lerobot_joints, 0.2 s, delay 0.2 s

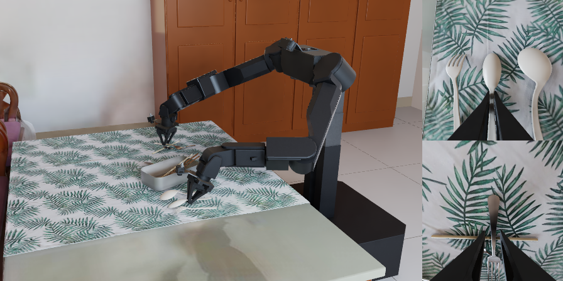R joints -59 34 69 -68 -100 -80 47, 522 -326 21, 8 -12 -99, -77 -63 2, 27. L joints 43 -29 -49 70 49 28 -58, 592 257 15, 50 1 -87, 1 -100 -1, 8. Camera 1042 1681 782, -33 -88 -34, -94 35 0
{"right_j1.pos": -59.4, "right_j2.pos": 33.7, "right_j3.pos": 69.1, "right_j4.pos": -68.5, "right_j5.pos": -100.4, "right_j6.pos": -80.0, "right_j7.pos": 46.5, "right_grip.pos": 27, "left_j1.pos": 43.5, "left_j2.pos": -29.0, "left_j3.pos": -48.9, "left_j4.pos": 70.2, "left_j5.pos": 49.2, "left_j6.pos": 27.9, "left_j7.pos": -58.2, "left_grip.pos": 8}

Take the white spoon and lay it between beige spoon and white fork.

{"right_j1.pos": -58.5, "right_j2.pos": 33.3, "right_j3.pos": 68.1, "right_j4.pos": -67.1, "right_j5.pos": -100.4, "right_j6.pos": -79.2, "right_j7.pos": 45.7, "right_grip.pos": 27, "left_j1.pos": 43.6, "left_j2.pos": -28.7, "left_j3.pos": -48.5, "left_j4.pos": 69.8, "left_j5.pos": 49.5, "left_j6.pos": 27.9, "left_j7.pos": -57.9, "left_grip.pos": 0}
